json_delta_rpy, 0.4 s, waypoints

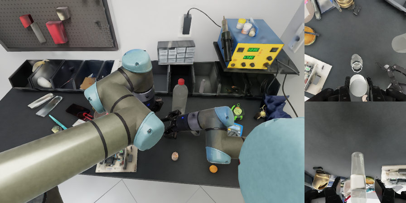R 460 27 98, 18 77 -61, -98 17 -7, 64. L 438 77 210, 9 -3 -100, 49 -87 8, 31. Camera 77 -3 761, 63 10 -77, 9 -99 -6

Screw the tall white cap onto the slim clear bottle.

{"right": {"position": {"x": 9.7, "y": 54.9, "z": -42.8}, "rotation": {"roll": 0.0, "pitch": -0.1, "yaw": 0.0}}, "left": {"rotation": {"roll": 0.1, "pitch": -0.1, "yaw": 0.1}, "grip": 0.00}}
